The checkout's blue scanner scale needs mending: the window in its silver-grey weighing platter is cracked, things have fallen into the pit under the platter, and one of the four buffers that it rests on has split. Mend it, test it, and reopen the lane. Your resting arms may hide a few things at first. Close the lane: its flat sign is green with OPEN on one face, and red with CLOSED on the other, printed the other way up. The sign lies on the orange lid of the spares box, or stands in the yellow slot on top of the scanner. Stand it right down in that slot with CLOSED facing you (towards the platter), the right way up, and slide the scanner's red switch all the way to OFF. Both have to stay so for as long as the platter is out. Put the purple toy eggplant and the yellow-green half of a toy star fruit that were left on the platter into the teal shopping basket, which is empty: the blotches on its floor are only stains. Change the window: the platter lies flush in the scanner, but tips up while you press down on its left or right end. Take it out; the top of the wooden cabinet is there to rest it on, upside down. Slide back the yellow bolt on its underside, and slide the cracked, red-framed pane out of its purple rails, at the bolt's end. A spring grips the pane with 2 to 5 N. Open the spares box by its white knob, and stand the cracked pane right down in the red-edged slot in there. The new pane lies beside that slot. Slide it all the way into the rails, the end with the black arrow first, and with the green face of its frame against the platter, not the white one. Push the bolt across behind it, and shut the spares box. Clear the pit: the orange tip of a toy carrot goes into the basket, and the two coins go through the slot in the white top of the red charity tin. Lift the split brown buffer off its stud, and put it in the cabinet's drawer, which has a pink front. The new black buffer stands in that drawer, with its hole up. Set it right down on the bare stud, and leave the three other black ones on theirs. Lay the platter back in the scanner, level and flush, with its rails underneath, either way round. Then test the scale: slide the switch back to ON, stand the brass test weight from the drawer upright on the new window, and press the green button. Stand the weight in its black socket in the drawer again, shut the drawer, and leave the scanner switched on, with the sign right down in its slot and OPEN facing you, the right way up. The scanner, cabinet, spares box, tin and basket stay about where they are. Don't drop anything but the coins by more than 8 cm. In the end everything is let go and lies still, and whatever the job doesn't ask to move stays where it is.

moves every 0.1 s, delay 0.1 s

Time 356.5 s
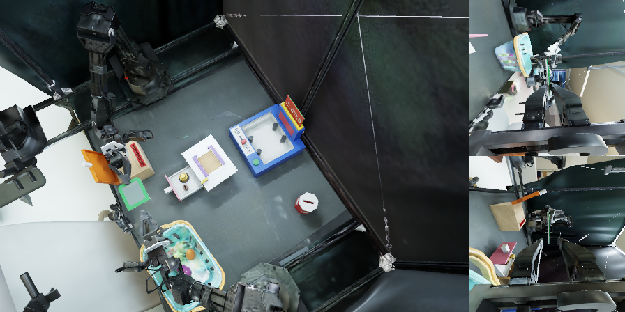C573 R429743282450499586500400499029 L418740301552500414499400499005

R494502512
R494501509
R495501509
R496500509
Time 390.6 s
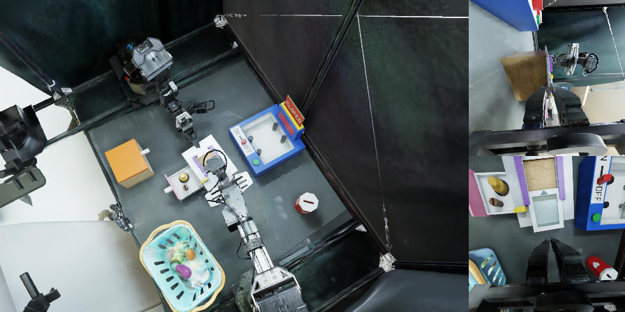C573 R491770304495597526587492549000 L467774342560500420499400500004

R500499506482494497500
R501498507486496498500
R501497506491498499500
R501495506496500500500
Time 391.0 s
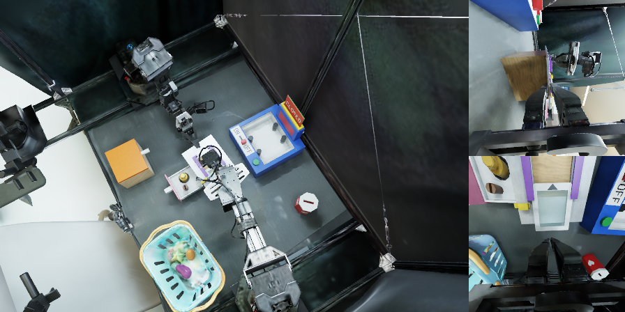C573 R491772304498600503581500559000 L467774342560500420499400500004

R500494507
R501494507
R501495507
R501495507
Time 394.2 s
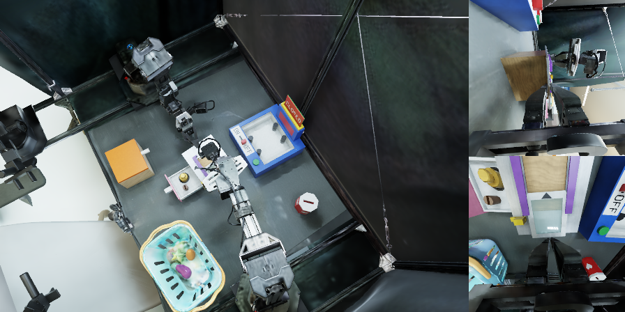C573 R489774310498600501582501557000 L468774342560500420499400500004

R489498509
R489498510
R489498510
R489498510
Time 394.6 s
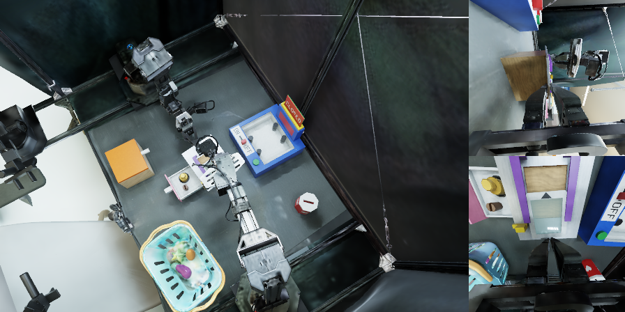C573 R487774313498600501582501557000 L468774342560500420499400500004

R488497510
R488497511
R489496510
R489497509
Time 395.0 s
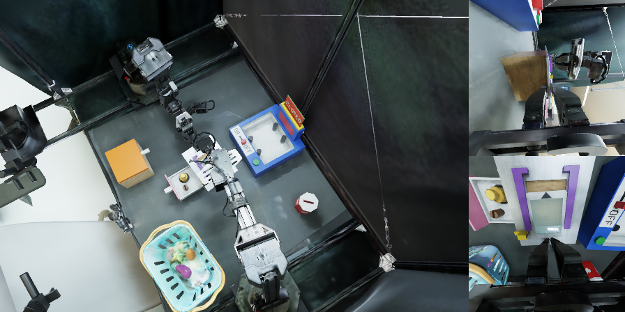C573 R485774316498600501582501557000 L468774342560500420499400500004

R490497507
R490497508
R488498510503499501500
R488497510503499501500
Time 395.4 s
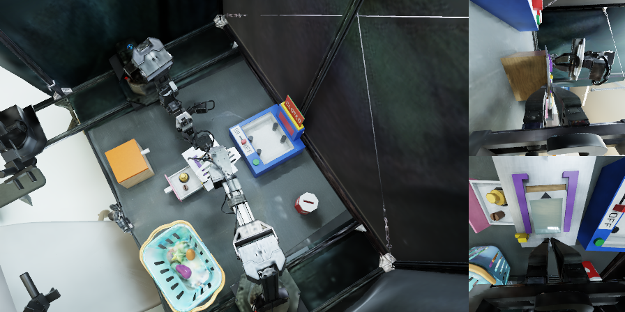C573 R484774318499600500582501557000 L467774342560500420499400500004

R489497508502499501500
R491497506
R492497504
R493497502
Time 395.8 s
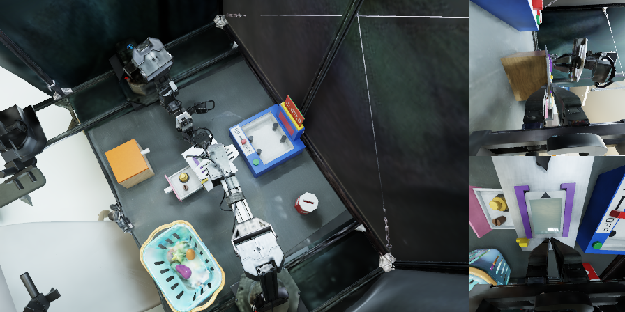C573 R483774319499600501582501557000 L467774342560500420499400500004

R493498502
R493498502
R493497502
R494498501
R495497500
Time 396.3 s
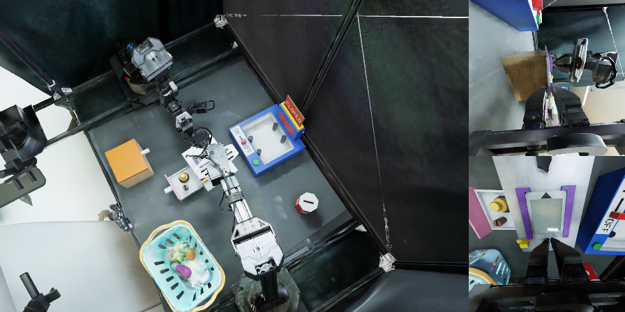C573 R482774319499600501582500557000 L467774342560500420499400500004

R495497500
R496498501
R496497499
R497496498
R496492493
R495486490
R490480484
R486474482
R484478480
R482482480
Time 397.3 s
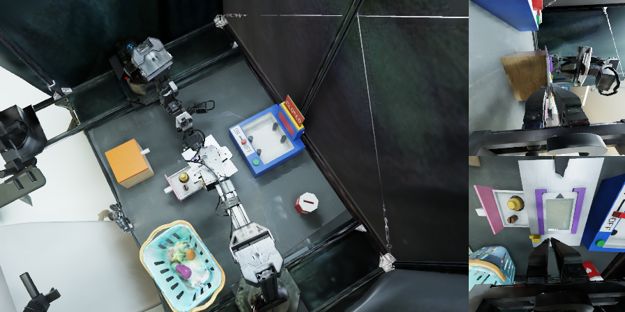C573 R477769315498600502582501558000 L467774342560500420499400500004

R479489480
R477493479
R483495483
R491497487
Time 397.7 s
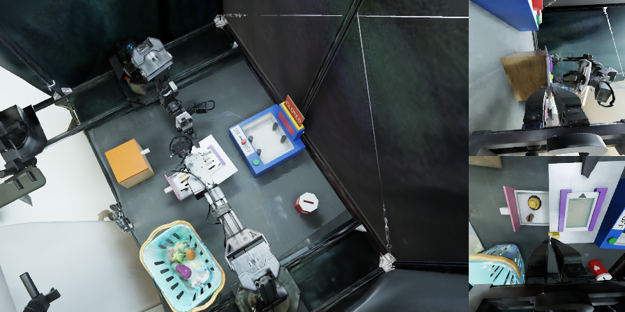C573 R465767308497600502581501558000 L467774342560500420499400500004

R501497493
R507497497
R509500499
R510503500
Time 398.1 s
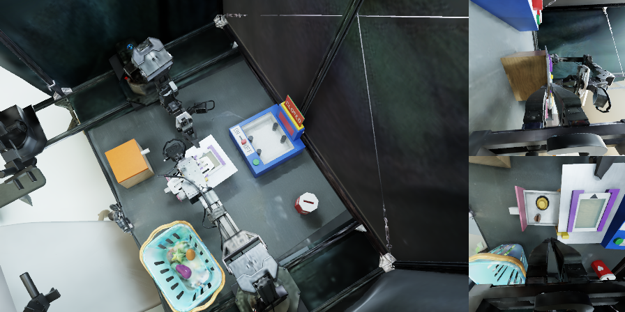C573 R463767307497600502581501558000 L467774342560500420499400500004

R511507500
R511510500
R511511501
R512511501
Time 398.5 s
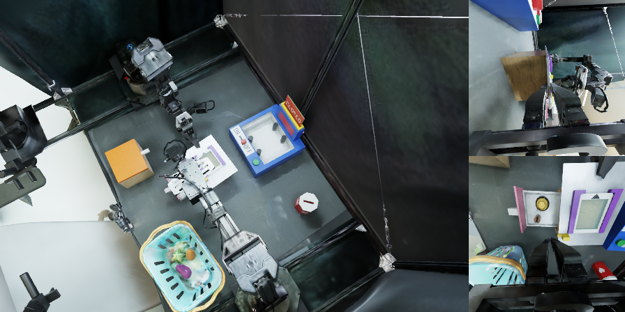C573 R463769307496600503581501558000 L467774342560500420499400500004

R512509501
R512507500
R514506501
R515505502
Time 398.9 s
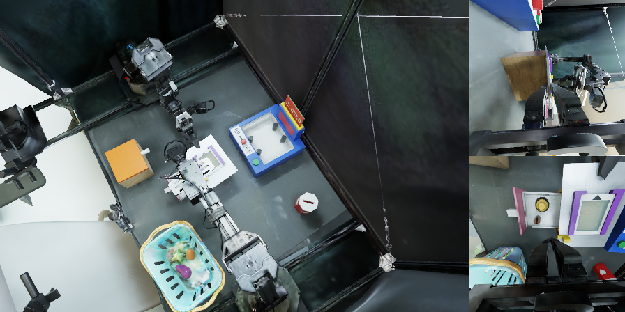C573 R463770307496600504581501558000 L467774342560500420499400500004

R518505504
R520505506
R522505507
R521505507
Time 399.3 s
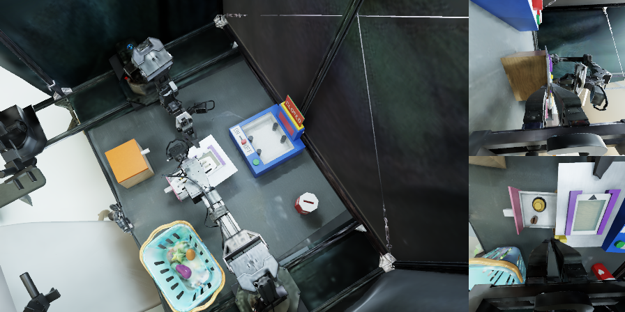C573 R466770309496600504581501558000 L467774342560500420499400500004

R518504506
R517504505
R517503506
R517502506
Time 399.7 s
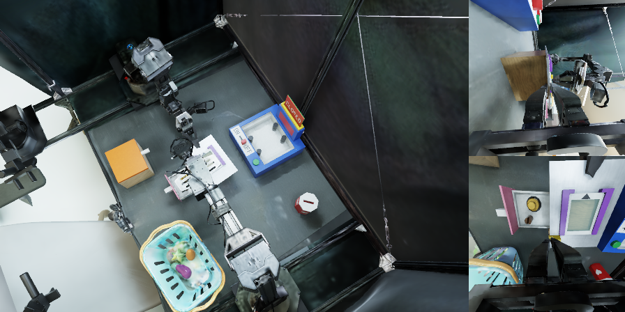C573 R468771310496600503581501559000 L467774342560500420499400500004

R517501506
R516502506
R513502505
R512501504
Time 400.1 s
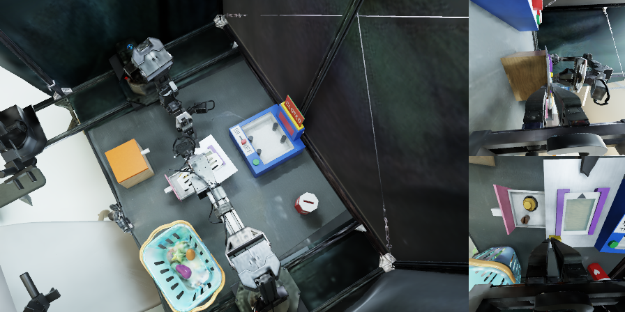C573 R470771311497600503581501558000 L467774342560500420499400500004

R510500503
R510500503
R511501503
R510500503
R509500503
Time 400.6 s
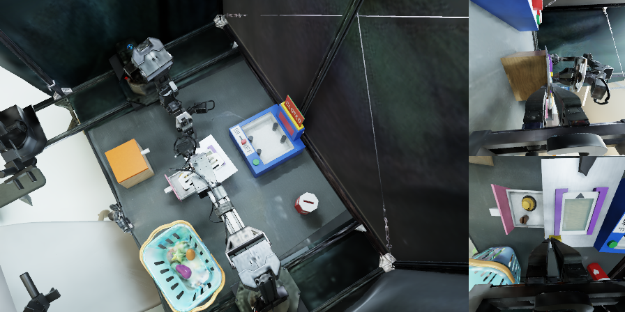C573 R471771311497600503581501558000 L467774342560500420499400500004

R505501501
R505501501
R504501501
R504501501
R503501501
R503500501
R503501501
R502500500
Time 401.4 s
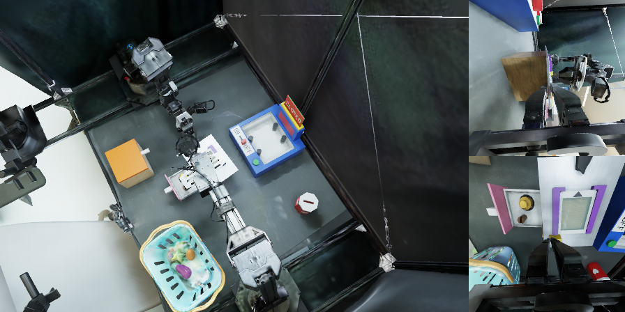C573 R472771312497600502582501558000 L468774342560500420499400500004

hold
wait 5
R500499498500499500500
R499496495500498500500
R499486491
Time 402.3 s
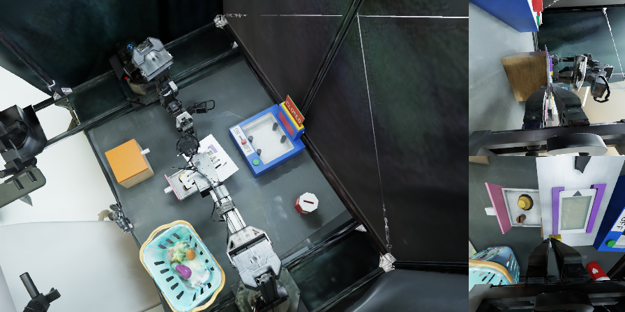C573 R473771312498600502581501558000 L468774342560500420499400500004

R500476487500497500500
R504470478
R507471470501498502500
R510478464 L500498500
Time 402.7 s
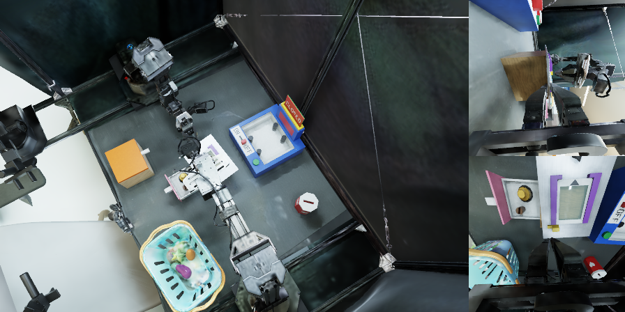C573 R477765306499600501581500559000 L468774342560500420499400500004

R512483461 L500495500
R508490468 L500494500
R508490468 L501487500501500500497
R510491466 L501480501502499500497
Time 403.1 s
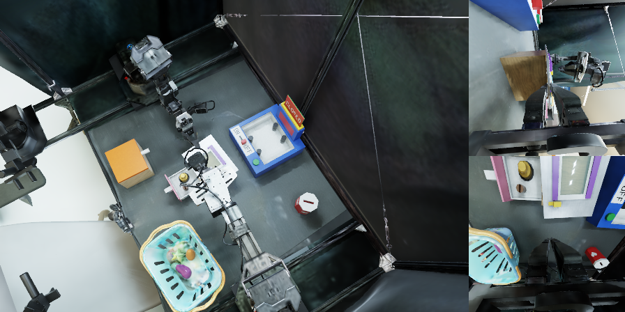C573 R483761295499600501581500559000 L467773341559502419500400498004

R507492472 L501481502
R503494480 L502478503504498501497
R501495483 L503476503508498503497
R504497490502499502500 L504470503510497504497
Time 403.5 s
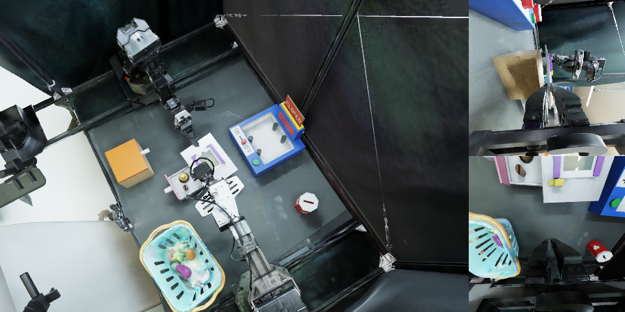C573 R487759288499600502581500559000 L467767341559508420502400491004

R508498497503499503500 L504470504510497504497
R517500506504501504500 L504472503509497504497
R525500511506502505500 L506472502507496504497
R523500510505502505500 L506475499505497503497
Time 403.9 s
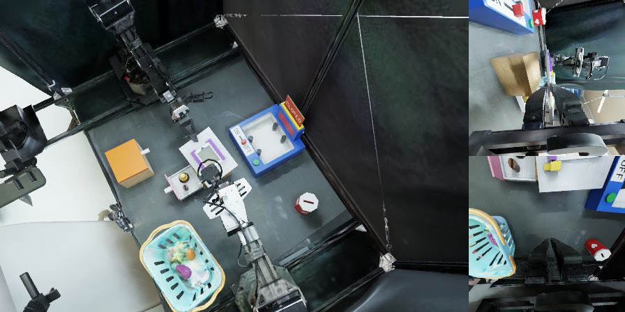C573 R495759289497600507582499557000 L467759343560523423509403478004

R524500511506502506500 L506475498504498504497
R525501511506502506500 L507473498504498505497
R525500512506503506500 L507473498504497505497
R526500512507503506500 L507473498505497505497
